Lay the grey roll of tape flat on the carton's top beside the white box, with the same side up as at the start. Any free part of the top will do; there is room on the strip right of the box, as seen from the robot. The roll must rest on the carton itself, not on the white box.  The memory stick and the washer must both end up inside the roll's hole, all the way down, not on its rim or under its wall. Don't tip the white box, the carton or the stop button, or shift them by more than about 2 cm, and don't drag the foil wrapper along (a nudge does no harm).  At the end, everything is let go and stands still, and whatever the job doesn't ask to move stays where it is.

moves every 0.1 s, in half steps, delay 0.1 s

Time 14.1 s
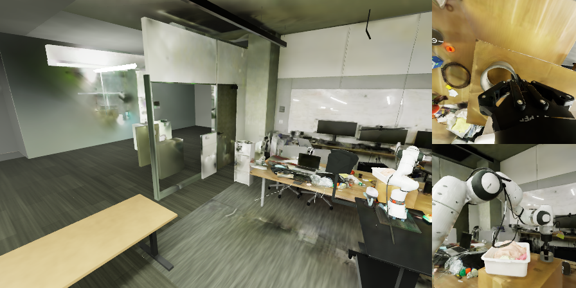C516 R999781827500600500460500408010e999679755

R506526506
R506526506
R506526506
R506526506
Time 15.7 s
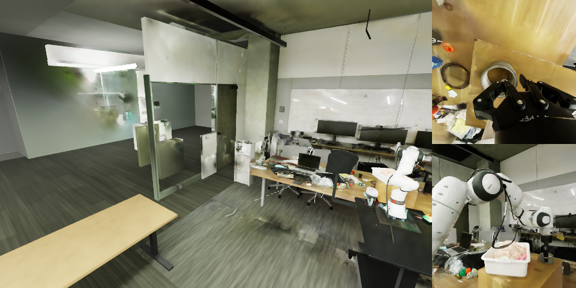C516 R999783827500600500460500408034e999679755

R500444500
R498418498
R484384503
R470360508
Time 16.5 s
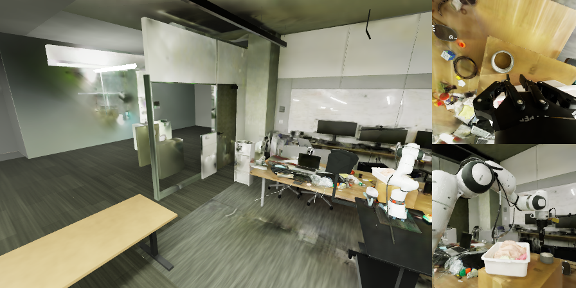C516 R999752832501600503462503408034e999671750

R364408559492504503500
R357420557492506501500
R353440556492506501500
R351454554492506499500
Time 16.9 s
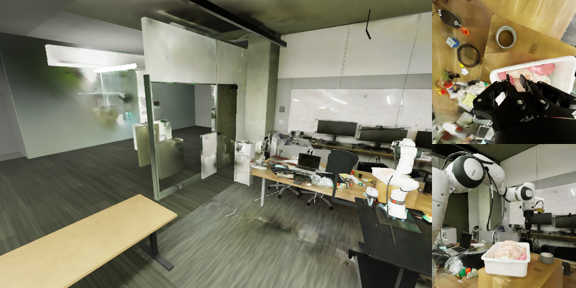C516 R999740843500600504462504407034e999668749

R347474548490506499500
R345488544490508499500
R346506540490508497500
R348520538490508497500
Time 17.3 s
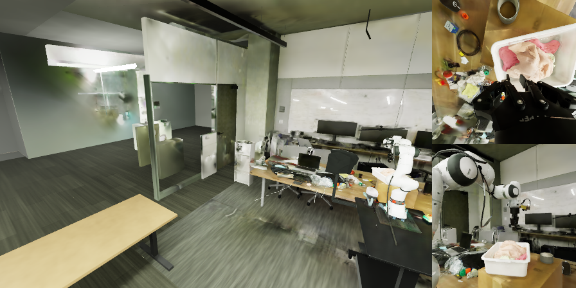C516 R999735854498600504462503408034e999665748

R352538536492506495500
R356550535494506494500
R362566537495508492500
R366576535495508492500
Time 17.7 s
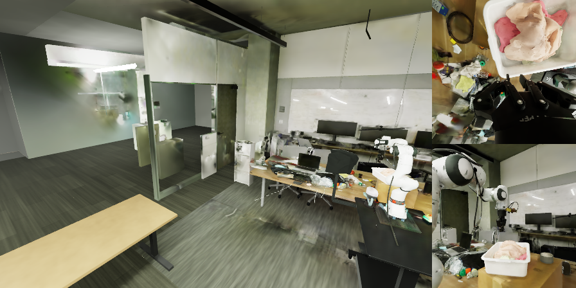C516 R999741863496600501462500408034e998664749

R372588532495508492500
R374594532497506492500
R380602532497506492500
R382610534497506492500
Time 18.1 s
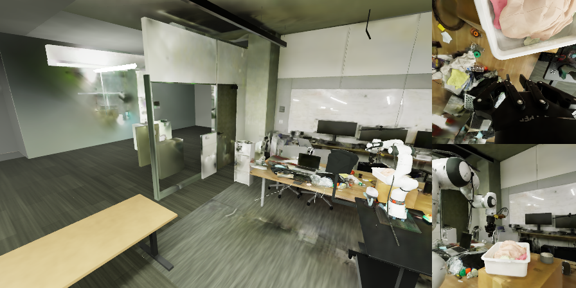C516 R999753867496600500461499408034e994664751

R386618534497506492500
R388624533499506492500
R390628533499506492500
R392632533499506492500
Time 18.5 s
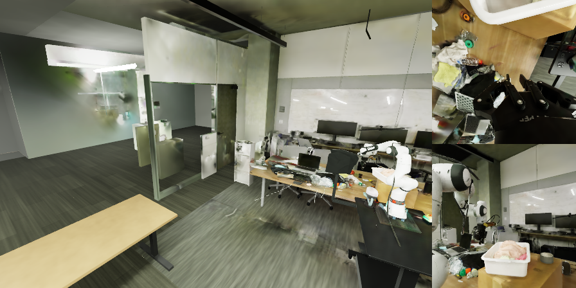C516 R993770871497600500460499408034e992667757

R394634533500506494500
R394638533500506494500
R396642533500504494500
R398646533500504494500
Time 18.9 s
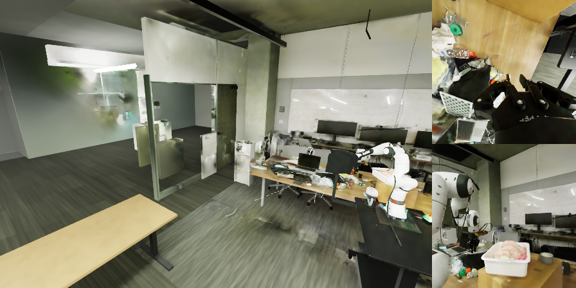C516 R975789873498600500459499409034e990673766

R400650533500504494500
R402654536500504496500
R408658540502504494500
R417664542502504494500
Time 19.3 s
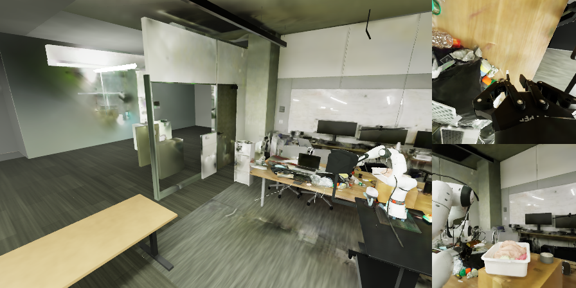C516 R958810874497600499458498409034e987682777

R429668541502504494500
R436672540502504494500
R458660539502502494500
R478648537501502492500
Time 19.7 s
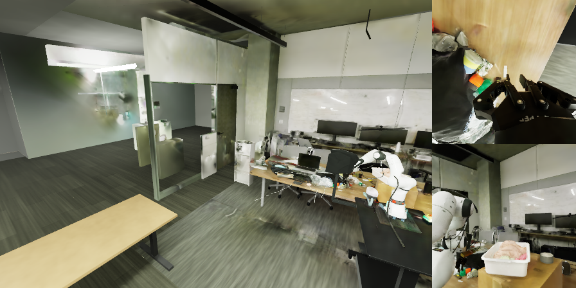C516 R946832875497600498458497409034e982694787

R494616534503502492500
R504588534503502492500
R508556530503502492500
R508534526503502492500
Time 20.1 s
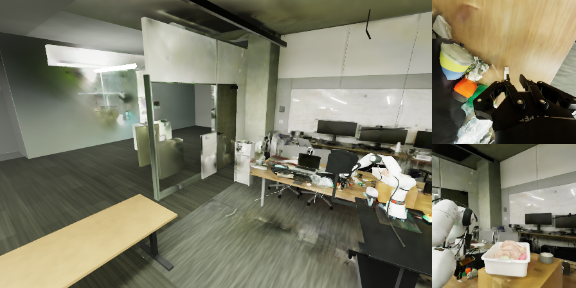C516 R945845876496600498457497410034e980704793

R508522524503500492500
R507518520503500492500
R509518517503500492500
R509520515501500492500
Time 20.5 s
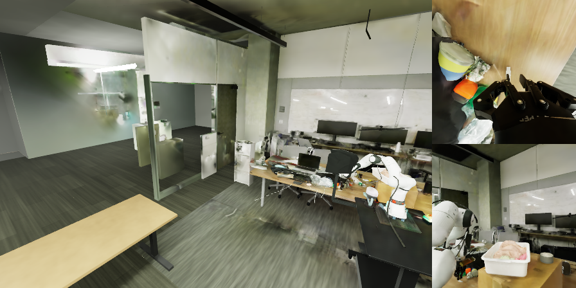C516 R945845878497600499457498410034e980706794

R507518514501500492500
R503514510
R502508506
hold
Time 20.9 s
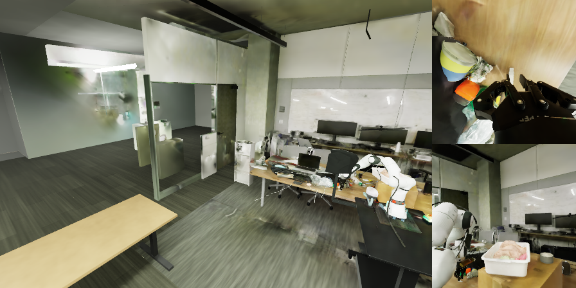C516 R945848879500600500457500410034e979708794

R504496498
R504494496
R504496494
R502496494
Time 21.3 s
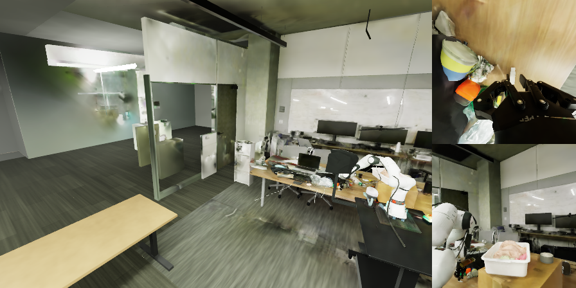C516 R946848880500600500457500410034e979709795

R502496494
R502496494
R502494496
R500494496
R500494498
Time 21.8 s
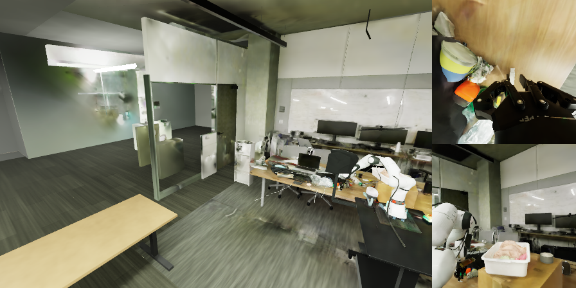C516 R946848880501600500457500410034e979709795

R500496498
R500496498
R500498496
R500500496
R500500496
R500500496
R498506498
R498512500
R498518502
R496522504
R496524504
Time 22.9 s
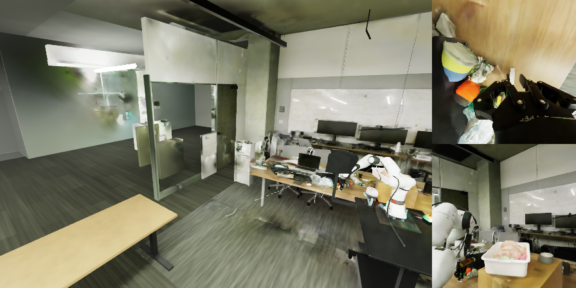C516 R946848880501600499457500410034e978708794

R496528506
R495530510
R495530514
R495530516
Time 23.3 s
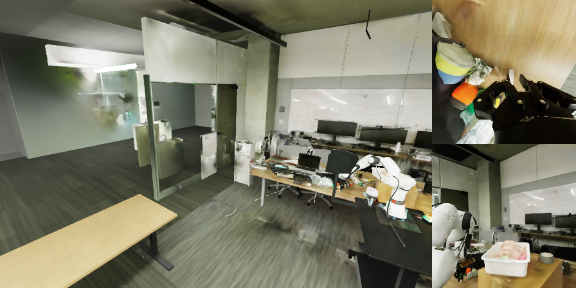C516 R946850878501600498457499410034e978709795

R493530518
R493526518
R493522520
R493518520
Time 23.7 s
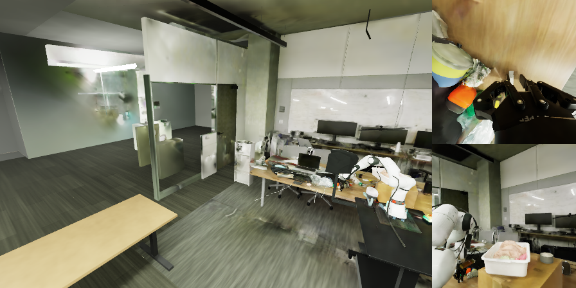C516 R946852878501600498457498410034e978711795

R493516520
R493516518
R495516518
R495516516
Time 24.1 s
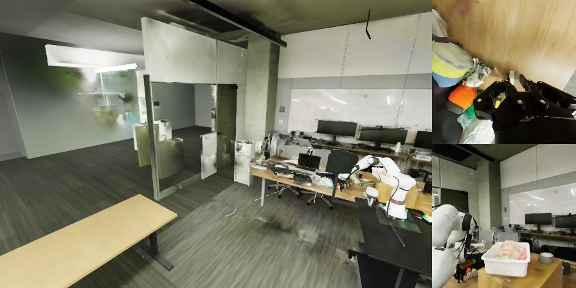C516 R946852879500600498457498410034e978711796

R495512512
R500500500500500500500
R500500500
hold
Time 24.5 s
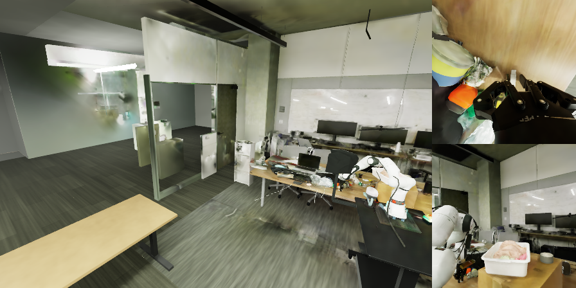C516 R946853880500600498457499410034e978712796

hold
R500500498500500500466
R500504498500500500466
R500504498500500500468
R500504496500500500479
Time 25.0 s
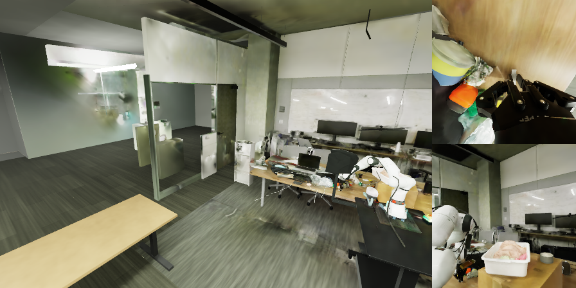C516 R946852880500600499457499410015e978712796

R502504496500500500486
R502504496500500500486
R502504496500500500486
R502504496
R502504496
R502504496
R502504496
R500514496
R500514496
R500514496
R500512496
R500512496
R500510496
R500500500
hold
R500498500
R500496498
R500494498
R500492498
R500492498
R500492498
R500492498
R500492498
R500492498
R500492498
R500492498
R500492498
R500492498
R500480498
R500466498
R504432498
R508398497
R526352496
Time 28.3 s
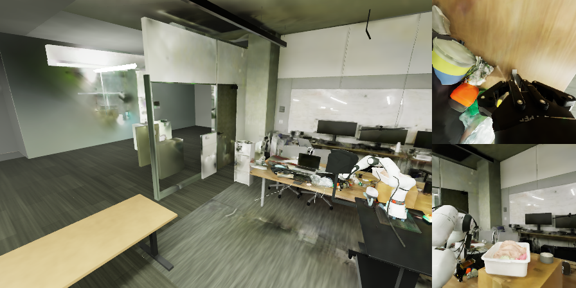C516 R945850881500600500457500410014e979709795

R545318489
R569300483
R585296476
R596304470494498502490
